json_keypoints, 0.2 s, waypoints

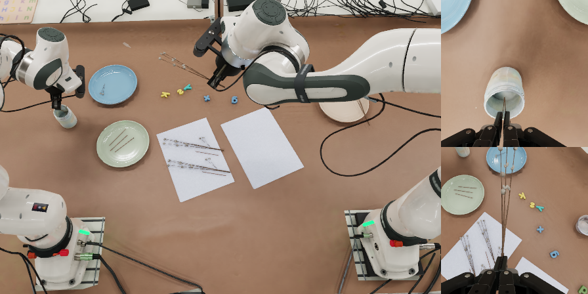R 380 26 346, 23 34 -91, 83 -55 0, 3. L 465 609 113, -8 33 -94, -98 -18 2, 7. Camera -238 22 1154, 44 -1 -90, -3 -100 -1
{"right": {"points": [353.2, -14.5, 455.4, 370.5, 32.7, 345.8, 390.0, 19.7, 345.8]}, "left": {"points": [474.6, 568.8, 225.8, 451.8, 606.3, 113.3, 478.2, 611.2, 112.7]}}

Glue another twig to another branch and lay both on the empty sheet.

{"right": {"points": [353.4, -14.4, 455.5, 371.9, 31.8, 345.9, 388.6, 20.7, 345.9]}, "left": {"points": [462.4, 545.8, 310.1, 441.9, 575.2, 195.2, 461.8, 576.5, 193.7]}}
